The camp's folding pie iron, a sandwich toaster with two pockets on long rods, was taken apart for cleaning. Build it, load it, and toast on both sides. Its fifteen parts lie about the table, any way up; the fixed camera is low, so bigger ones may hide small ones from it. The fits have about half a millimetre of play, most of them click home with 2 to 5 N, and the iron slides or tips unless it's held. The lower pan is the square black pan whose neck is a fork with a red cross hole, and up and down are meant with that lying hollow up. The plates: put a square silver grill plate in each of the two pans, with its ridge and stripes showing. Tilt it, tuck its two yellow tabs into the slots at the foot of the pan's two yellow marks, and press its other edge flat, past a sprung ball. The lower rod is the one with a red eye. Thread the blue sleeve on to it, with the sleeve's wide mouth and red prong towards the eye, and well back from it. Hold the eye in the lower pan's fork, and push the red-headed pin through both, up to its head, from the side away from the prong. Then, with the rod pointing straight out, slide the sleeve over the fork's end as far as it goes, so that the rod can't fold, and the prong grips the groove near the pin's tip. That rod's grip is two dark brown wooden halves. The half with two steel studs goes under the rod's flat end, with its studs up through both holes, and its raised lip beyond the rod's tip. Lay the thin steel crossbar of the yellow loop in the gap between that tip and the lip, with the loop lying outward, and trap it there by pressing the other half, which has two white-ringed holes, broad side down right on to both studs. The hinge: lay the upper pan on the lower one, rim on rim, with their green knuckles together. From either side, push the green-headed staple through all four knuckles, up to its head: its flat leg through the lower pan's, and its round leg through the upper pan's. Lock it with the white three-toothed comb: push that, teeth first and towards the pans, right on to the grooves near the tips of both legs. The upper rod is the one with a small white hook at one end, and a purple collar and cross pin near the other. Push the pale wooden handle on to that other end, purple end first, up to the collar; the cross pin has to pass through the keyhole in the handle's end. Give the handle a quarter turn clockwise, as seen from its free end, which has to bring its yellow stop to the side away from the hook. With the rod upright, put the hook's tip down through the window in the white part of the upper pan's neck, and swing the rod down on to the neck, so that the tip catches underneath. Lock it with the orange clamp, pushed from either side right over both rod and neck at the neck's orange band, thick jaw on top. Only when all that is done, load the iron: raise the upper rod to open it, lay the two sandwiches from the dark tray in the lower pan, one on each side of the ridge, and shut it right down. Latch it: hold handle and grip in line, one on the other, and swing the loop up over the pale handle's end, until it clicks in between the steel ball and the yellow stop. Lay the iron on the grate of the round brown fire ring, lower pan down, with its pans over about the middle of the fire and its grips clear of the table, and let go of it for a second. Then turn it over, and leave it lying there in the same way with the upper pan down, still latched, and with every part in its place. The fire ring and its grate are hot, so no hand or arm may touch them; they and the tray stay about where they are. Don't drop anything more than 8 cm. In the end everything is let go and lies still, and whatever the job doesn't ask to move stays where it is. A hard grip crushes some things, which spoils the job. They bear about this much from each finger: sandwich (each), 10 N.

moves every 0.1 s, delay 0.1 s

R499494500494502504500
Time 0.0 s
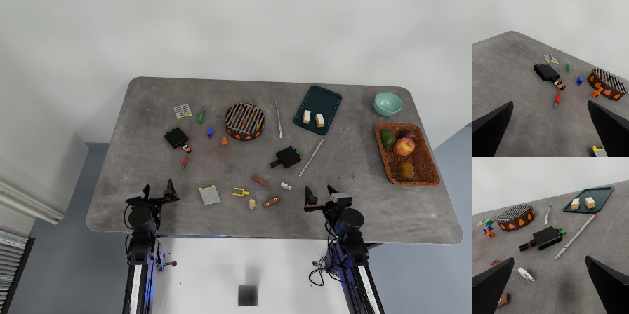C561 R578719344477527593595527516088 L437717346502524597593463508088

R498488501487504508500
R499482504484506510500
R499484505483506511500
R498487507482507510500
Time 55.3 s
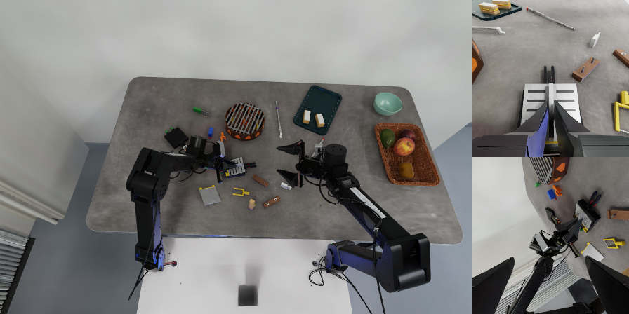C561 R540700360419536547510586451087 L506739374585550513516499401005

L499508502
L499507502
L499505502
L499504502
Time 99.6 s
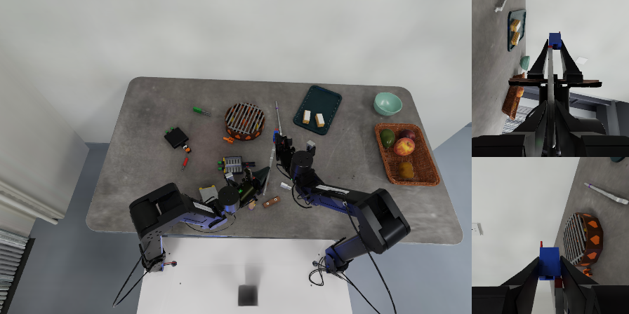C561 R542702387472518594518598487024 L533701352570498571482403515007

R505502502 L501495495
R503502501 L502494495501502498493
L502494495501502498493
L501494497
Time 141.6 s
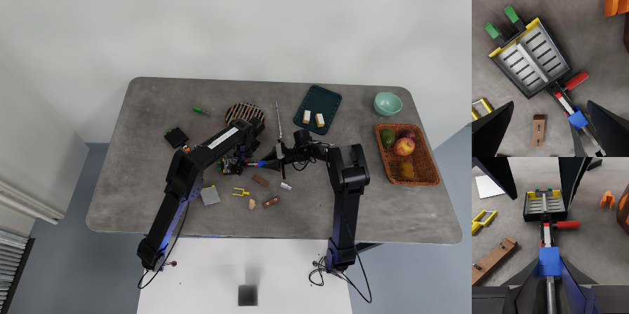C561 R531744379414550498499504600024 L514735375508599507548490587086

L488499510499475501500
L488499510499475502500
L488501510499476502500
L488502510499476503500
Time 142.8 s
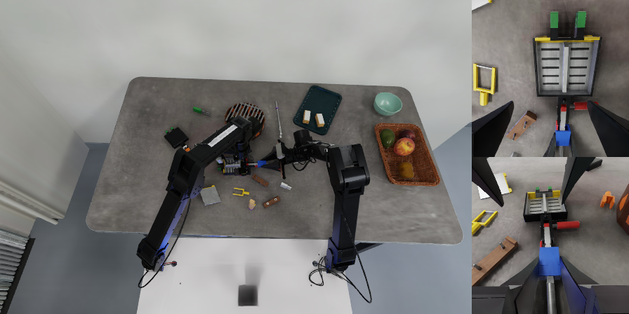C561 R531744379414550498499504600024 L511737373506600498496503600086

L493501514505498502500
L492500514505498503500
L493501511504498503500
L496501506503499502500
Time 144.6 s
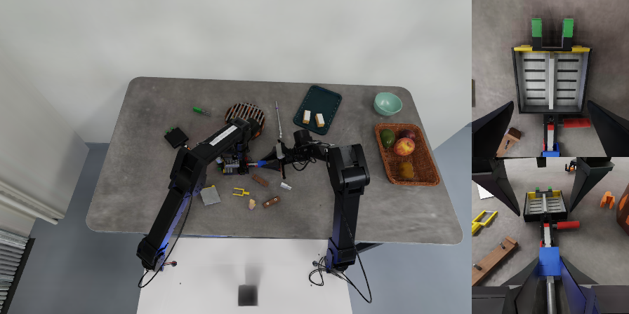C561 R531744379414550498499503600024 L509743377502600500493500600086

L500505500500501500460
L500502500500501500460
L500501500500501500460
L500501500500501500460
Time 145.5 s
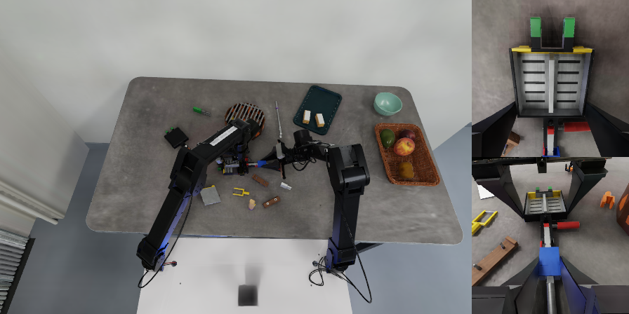C561 R531744379414550498499503600024 L509745377502600500494500600076

R498500501502496501490
R496500502504493501490
R495500501503494501490
R495500502502497501490
R494500502
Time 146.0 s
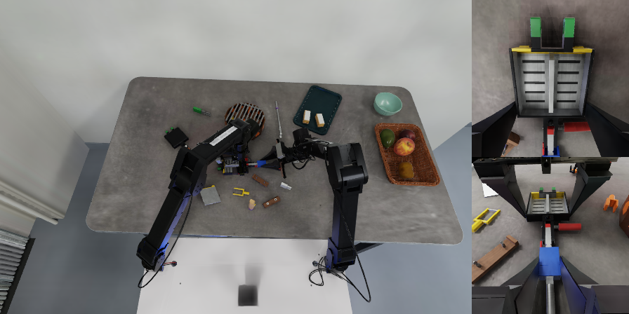C561 R531743379413550494494502600024 L509745377502600500494500600076

R493500501
R493499501
R492499501
R493500501
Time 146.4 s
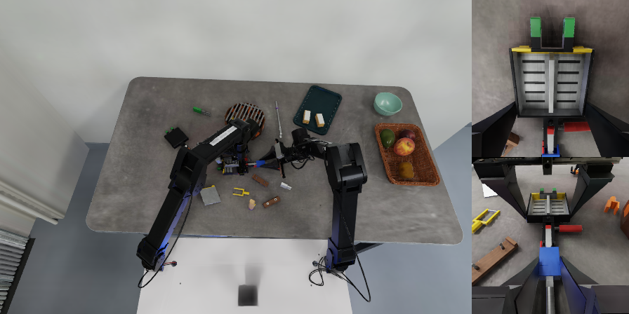C561 R530743379413550494494501600024 L508745377502600500493500600076

R493500502
R491500501
R489499501
R489500501
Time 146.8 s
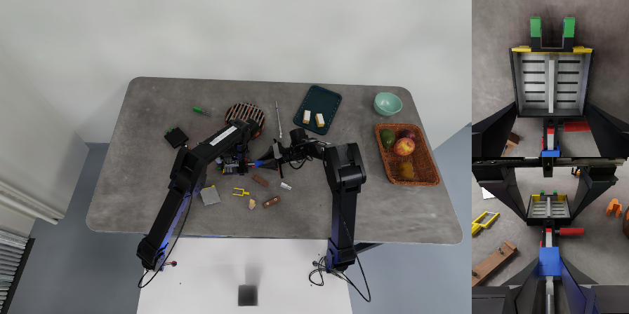C561 R528743379413549494493501600024 L508745377502600500494500600076

R490500501
R492499502
R494499502
R494500502
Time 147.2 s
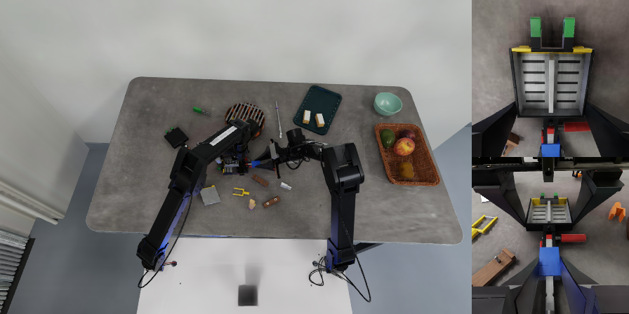C561 R525743378413549493493501600024 L508745377502600500494500600076

R494500502
R494500502
R494500502
R494500502
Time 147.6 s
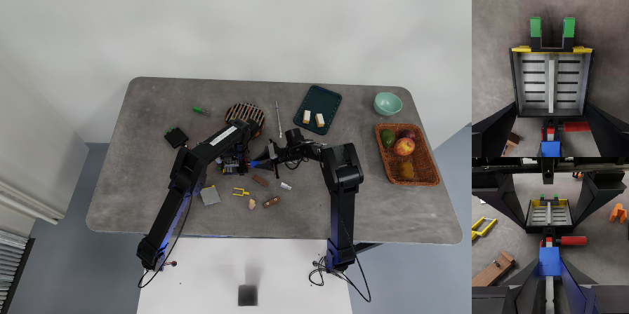C561 R524743378413549493493501600024 L508745377502600500494500600076

R496500502
R497500502
R498500502
R498500502
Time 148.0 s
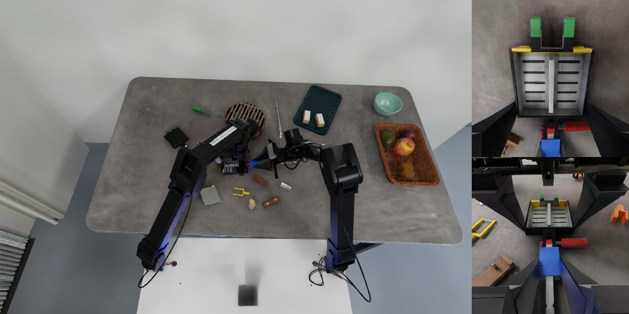C561 R523743378413549493493501600024 L508745377502600500494500600076

R498500502
R498500502
R499500502
R500500502
hold
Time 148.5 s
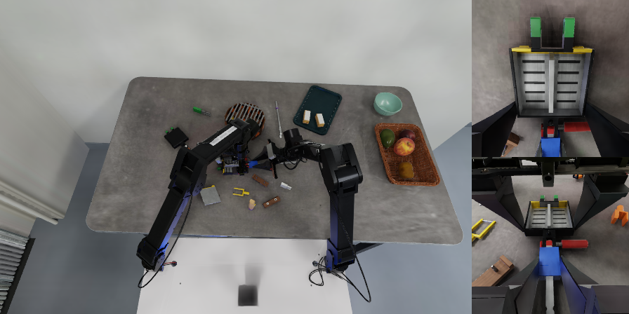C561 R522743378413549493493501600024 L508745377502600500493500600076

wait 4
R498500501
R496500501
R495500500
R494500500
R495500500
R496500499
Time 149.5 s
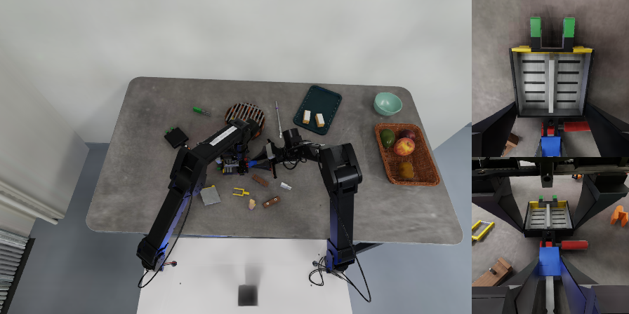C561 R522744378413549494494501600024 L508745378501600501493499600076

R496500499
R496500499 L502501499
R496500499 L502500499
R496500499
R497500499 L502501498
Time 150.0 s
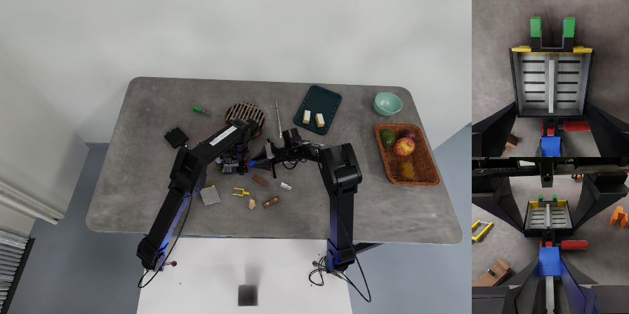C561 R521744379413549494494501600024 L508745378501600501492499600076

R498500498 L503501498
R498500498 L503501498
R498500498 L503500498
R498500498 L503501498
R498500498 L503501498
R499500498 L503500498
R499500498 L503500498
R498500498 L503501498
R499500498 L503501498
L503500498
R501500499 L503501498
R503500499 L503501498
R506500500 L503500498
R507500500 L503500498
R509500500 L503500498
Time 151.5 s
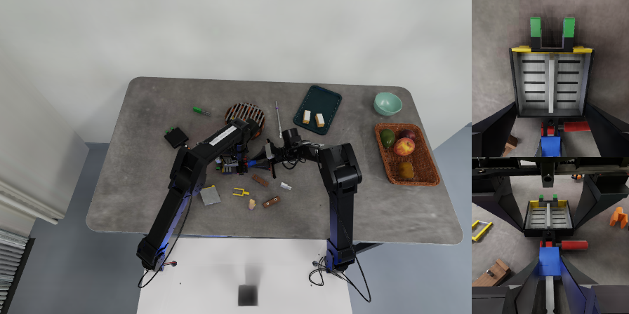C561 R521744379413550494493500600024 L507745378500600501493499600076

R511500501 L503500498
R512500501 L503500498
R512500501 L502500499
R510500501 L499500501500499500514
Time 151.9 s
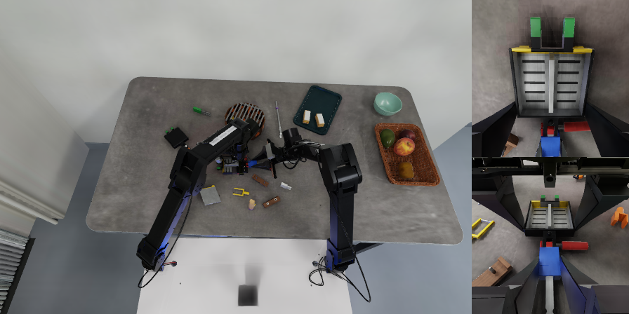C561 R522743378414550494492499600024 L508745378502600501494499600076

R509500501 L497500502501498501500
R508501501 L496500502501499502511
R506501499 L492496505502498503500
R506500499 L492495506502498503500
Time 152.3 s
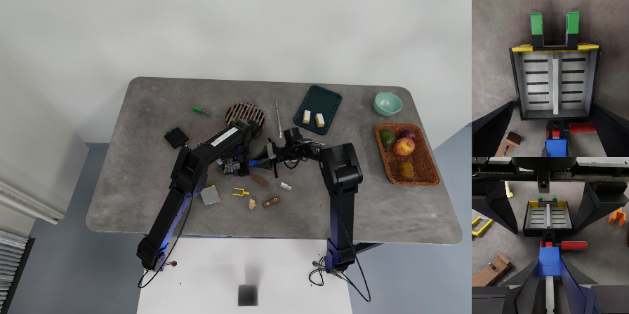C561 R523743379414550494492499600024 L510746377503600499495501600086

R506500499 L491495505502498503500
R505500498 L491495505502498503500
R503500499 L490490505502498502500
R502500499 L491486505501499501500
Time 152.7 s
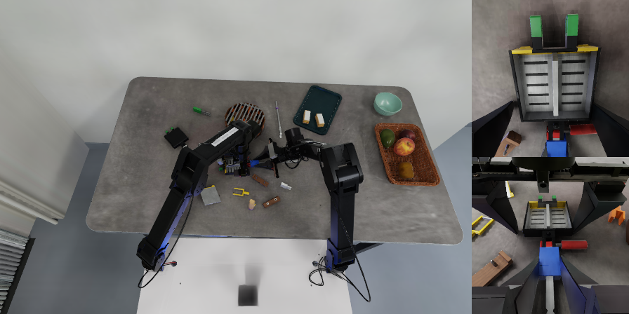C561 R524743379413550494492500600024 L510746376503600499495501600087

L494483505501500499500
L497481505501501497500
L504486509502500495500
L511490513502500494500
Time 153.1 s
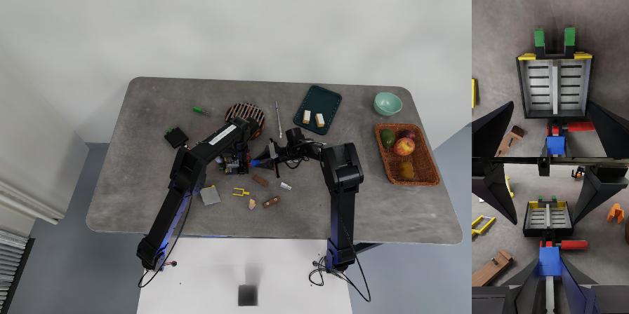C561 R524743379413549494493500600024 L509742377505600498494503600087

L515494515502500494500
L512499513501500495500
L508500510501500497500
L503502508
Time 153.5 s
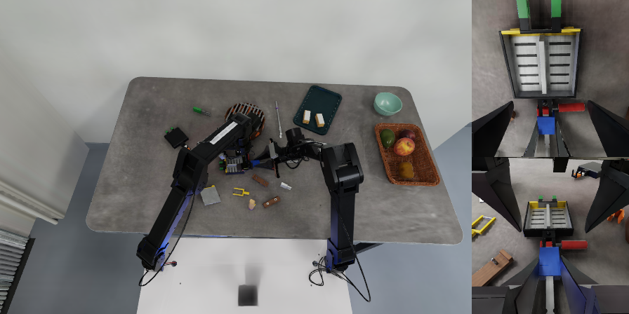C561 R524743379413549494493500600024 L515741380513599498495502600087

L500505505
L499506505
L499506505
L499506505
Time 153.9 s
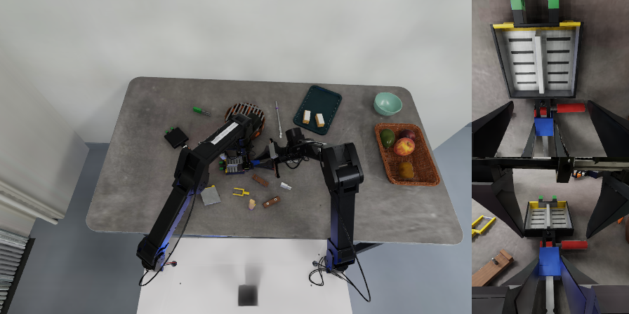C561 R524743379413549494493500600024 L516743381513599498495503600087

L499507505
L500504506
L499501506
L498499505
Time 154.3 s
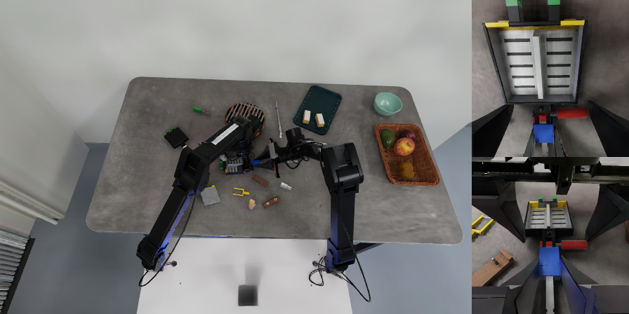C561 R524743379413549494493500600024 L516745381514599498495503600087

L498498505
L498498505
L498498505
L498499504
L498499503
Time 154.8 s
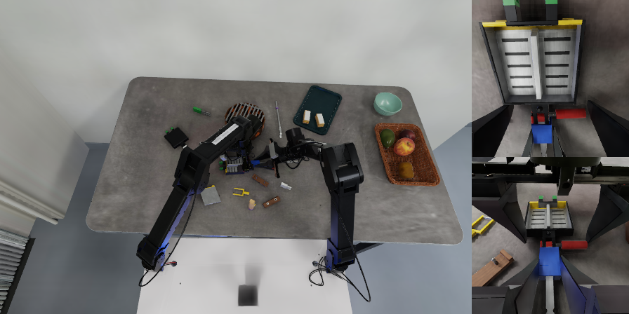C561 R524743379413549494493500600024 L516745381513599499495502600087

hold
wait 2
L499496500
L499491500500499501500
L499488499
